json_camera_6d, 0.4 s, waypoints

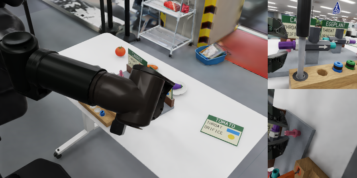R 25 87 1161, 26 22 94, -91 -27 31, 31. L -155 -68 1357, 93 5 36, -22 85 47, 35. Camera 890, 1 -77 -64
{"right": {"position": [0.025, 0.087, 1.161], "rotation": [-0.320, 0.938, -0.132, -0.911, -0.267, 0.314], "gripper": 0.031}, "left": {"position": [-0.155, -0.068, 1.357], "rotation": [0.283, 0.518, -0.807, -0.223, 0.854, 0.470], "gripper": 0.035}}

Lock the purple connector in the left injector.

{"right": {"position": [0.025, 0.087, 1.161], "rotation": [-0.320, 0.938, -0.132, -0.911, -0.267, 0.315], "gripper": 0.032}, "left": {"position": [-0.186, -0.073, 1.345], "rotation": [0.285, 0.494, -0.821, -0.289, 0.862, 0.417], "gripper": 0.036}}
